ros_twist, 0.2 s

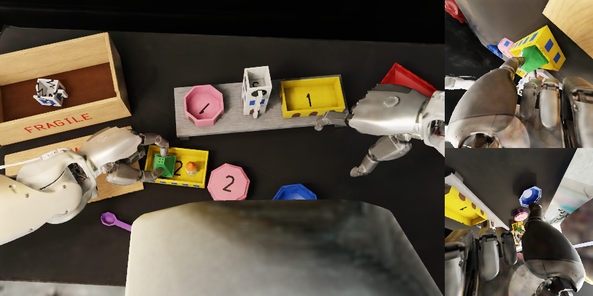R 387 -173 152, -12 18 -98, -82 -57 0, 89, tips -68 -38 200, -69 -145 201, -28 -75 100, -8 -78 93, 10 -86 82. L 361 173 58, -4 -64 -77, 100 -5 -1, 22, tips -45 80 194, -45 112 195, -26 77 97, -6 79 93, 13 86 84. Camera 175 37 783, 30 2 -96, 6 -100 0

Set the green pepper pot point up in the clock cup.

right_twist: {linear: {x: -0.010, y: 0.026, z: -0.019}, angular: {x: 0.00, y: 0.00, z: 0.00}}
right_gripper: {position: 0.092}
right_thumb: {thumb_x: 0.000, thumb_y: 0.000, thumb_z: 0.000}
right_index: {index_x: 0.000, index_y: 0.000, index_z: 0.000}
right_middle: {middle_x: 0.000, middle_y: 0.000, middle_z: 0.000}
right_ring: {ring_x: 0.000, ring_y: 0.000, ring_z: 0.000}
right_little: {little_x: 0.000, little_y: 0.000, little_z: 0.000}
left_twist: {linear: {x: 0.001, y: 0.000, z: 0.043}, angular: {x: -0.01, y: -0.02, z: -0.01}}
left_gripper: {position: 0.000}
left_thumb: {thumb_x: 0.000, thumb_y: 0.000, thumb_z: 0.000}
left_index: {index_x: 0.000, index_y: 0.000, index_z: 0.000}
left_middle: {middle_x: 0.000, middle_y: 0.000, middle_z: 0.000}
left_ring: {ring_x: 0.000, ring_y: 0.000, ring_z: 0.000}
left_little: {little_x: 0.000, little_y: 0.000, little_z: 0.000}
